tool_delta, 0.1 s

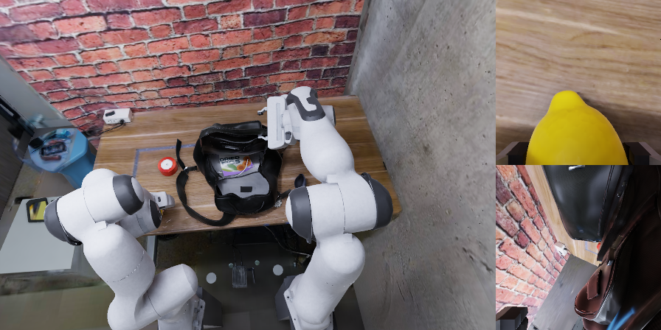R 31 866 696, -88 42 22, 0 47 -88, 78. L -451 1191 471, -4 98 18, 96 -1 26, 63. Camera 1222, -2 86 51, 100 2 0

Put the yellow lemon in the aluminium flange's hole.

R500500500 L501500498501500501515
